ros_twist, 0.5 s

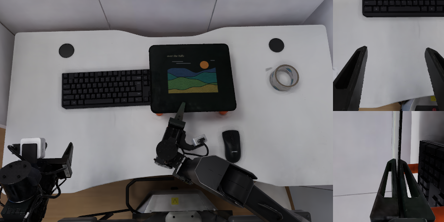R 390 0 107, 94 -32 -13, -12 4 -99, 2. L 251 331 260, 73 1 -68, 1 -100 0, 59. Camera 196 53 945, 21 0 -98, -1 -100 0

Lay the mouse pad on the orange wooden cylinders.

right_twist: {linear: {x: -0.003, y: 0.001, z: -0.032}, angular: {x: 0.00, y: 0.00, z: 0.01}}
right_gripper: {position: 0.005}
left_twist: {linear: {x: 0.000, y: 0.000, z: 0.000}, angular: {x: 0.00, y: 0.00, z: 0.00}}
left_gripper: {position: 0.060}
